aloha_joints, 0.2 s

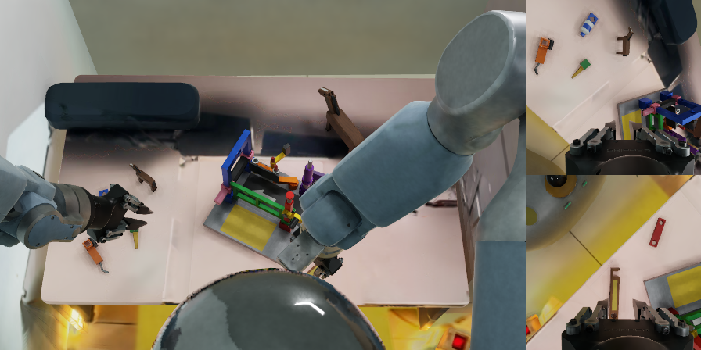R joints 51 79 -128 109 46 -18 -11, 359 -114 86, 7 5 -100, 79 61 9, 34. L joints -66 -72 149 -108 150 14 13, 447 155 174, 25 -44 -86, 64 -59 48, 20. Camera 5 8 1215, 43 -5 -90, -11 -99 0
[-1.147, -1.250, 2.607, -1.886, 2.621, 0.247, 0.230, 0.20, 0.889, 1.372, -2.233, 1.906, 0.798, -0.311, -0.185, 0.32]

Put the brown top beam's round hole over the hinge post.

[-1.147, -1.250, 2.607, -1.886, 2.621, 0.247, 0.230, 0.21, 0.838, 1.356, -2.189, 1.863, 0.783, -0.339, -0.244, 0.32]
